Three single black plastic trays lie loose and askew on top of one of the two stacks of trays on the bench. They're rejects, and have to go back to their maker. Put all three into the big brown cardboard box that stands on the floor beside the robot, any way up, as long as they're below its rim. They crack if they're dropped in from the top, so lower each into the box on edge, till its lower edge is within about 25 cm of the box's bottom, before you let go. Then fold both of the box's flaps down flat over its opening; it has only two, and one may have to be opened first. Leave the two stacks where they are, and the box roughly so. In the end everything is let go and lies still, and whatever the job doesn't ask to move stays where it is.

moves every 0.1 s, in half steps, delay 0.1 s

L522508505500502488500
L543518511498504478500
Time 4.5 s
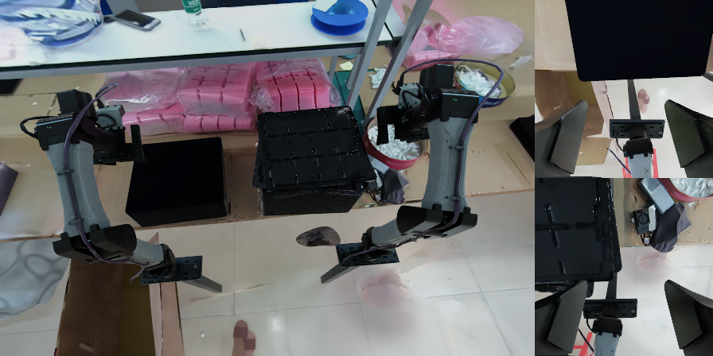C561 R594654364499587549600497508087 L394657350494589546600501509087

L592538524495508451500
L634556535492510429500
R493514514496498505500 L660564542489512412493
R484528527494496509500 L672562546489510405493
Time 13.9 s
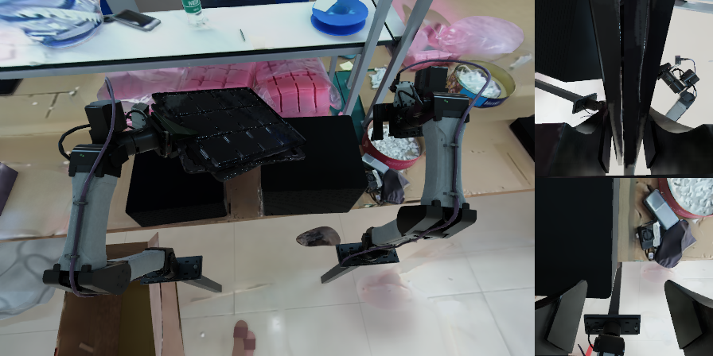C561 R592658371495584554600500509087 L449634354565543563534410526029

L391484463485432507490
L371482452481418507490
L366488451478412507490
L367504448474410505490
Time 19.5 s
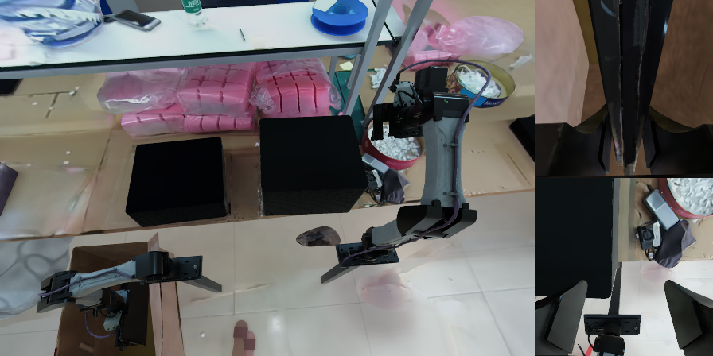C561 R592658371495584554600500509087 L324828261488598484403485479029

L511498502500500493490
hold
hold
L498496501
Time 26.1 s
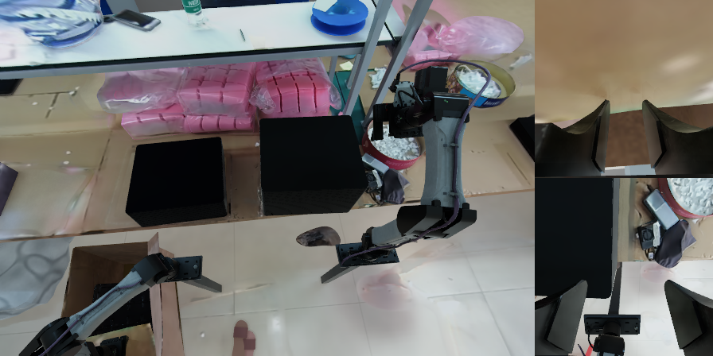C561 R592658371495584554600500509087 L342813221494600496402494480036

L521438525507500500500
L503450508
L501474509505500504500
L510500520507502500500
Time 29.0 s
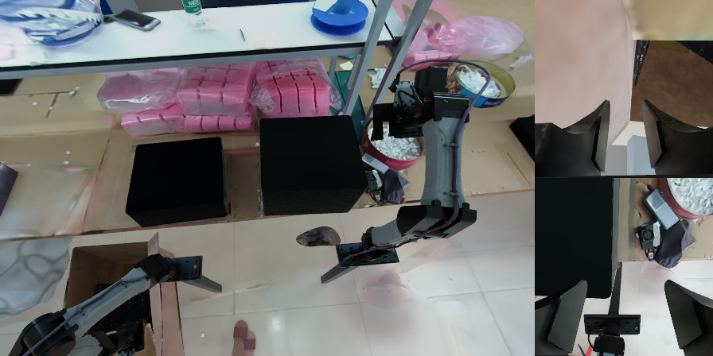C561 R592658371495584554600500509087 L370784237501600507403502475036

L622412512487510501500
L635436518487512501500
L636476522487514499500
L626506514486518500500
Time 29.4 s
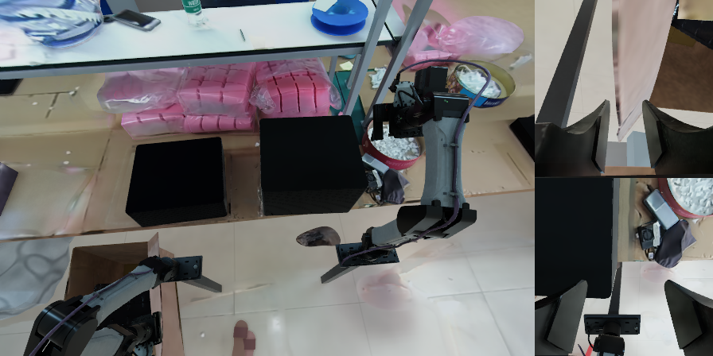C561 R592658371495584554600500509087 L392770244499600508404501472036

L576556489483520499500
L535596466480522499500
L495604456480520499500
L472588435474516500500
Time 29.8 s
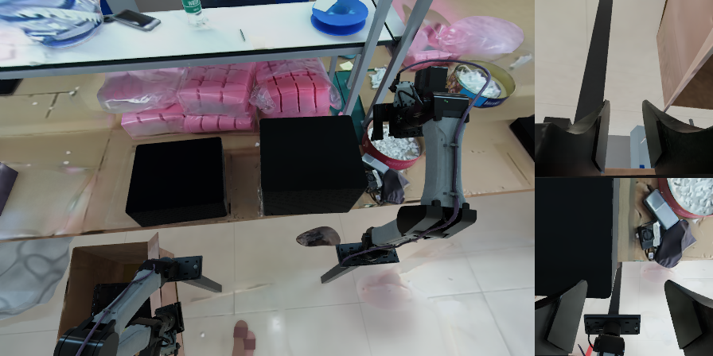C561 R592658371495584554600500509087 L404779252499599513404502473036

L441544412469512501500
L419510414472506501500
L403488424479500501500
L390478433484494508500
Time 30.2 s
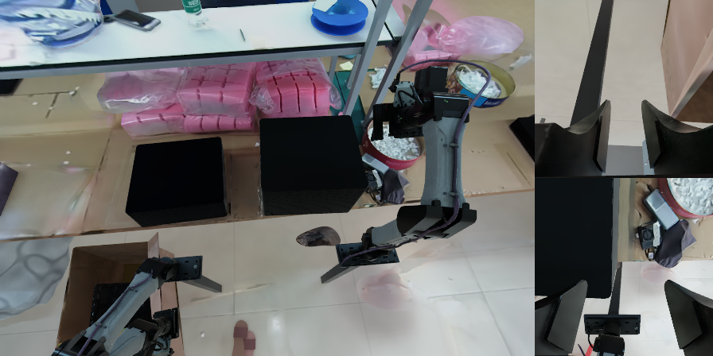C561 R592658371495584554600500509087 L399787247504600507402505481034

L367476431486496516500
L350478430486496523500
L330488436486498530500
L314498441484498534500
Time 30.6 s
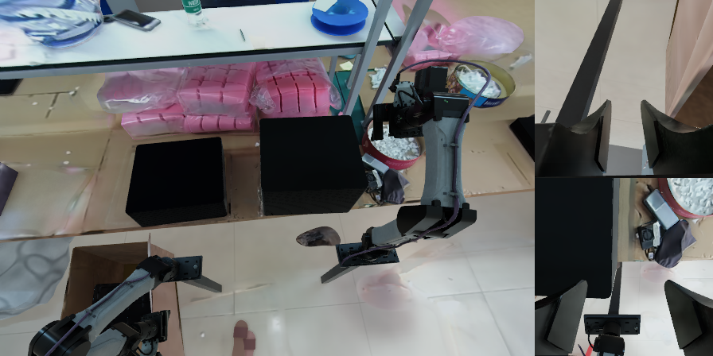C561 R592658371495584554600500509087 L391782244512599508403514481033

L500500500500500500500
L500500500500500500500
L528496510
L508496502
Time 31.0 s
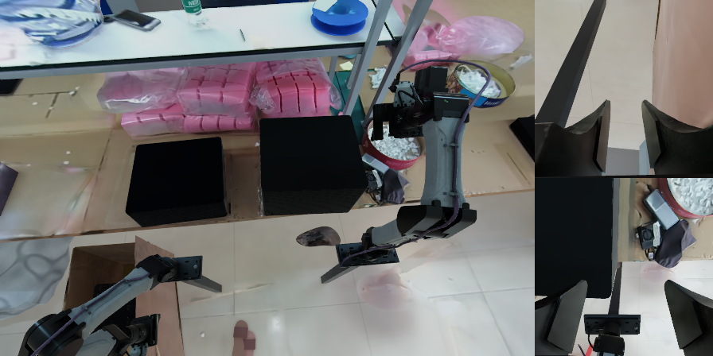C561 R592658371495584554600500509087 L384782242508600506402509480035

L497496492496506498500
L497496492496506498500
L490494492495506503500
L485494491493506507500
L470490491489506516500
L453486485484506527500
L441482483481506536500
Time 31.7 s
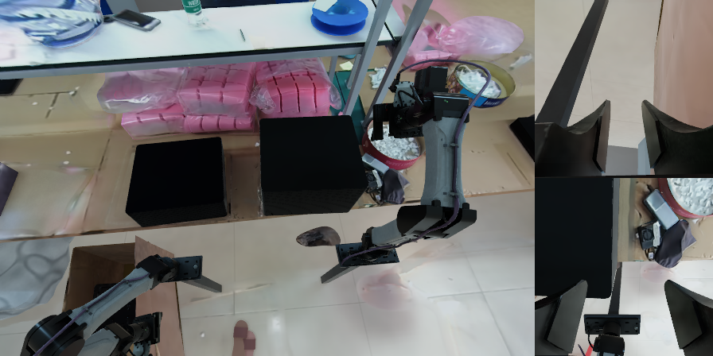C561 R592658371495584554600500509087 L385783243507600507402508479035

L428478473477504541500
L416480462475504542500
L408482457476502540500
L401486457478502533500
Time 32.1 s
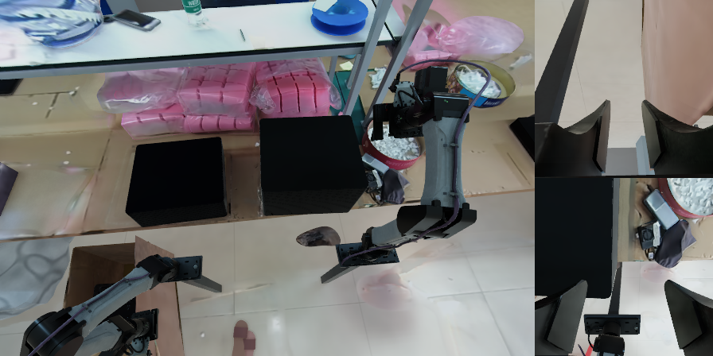C561 R592658371495584554600500509087 L380782245494600503402495481035

L399488461483498525500
L397492466487498520500
L393498464490496518500
L393510471491496513500
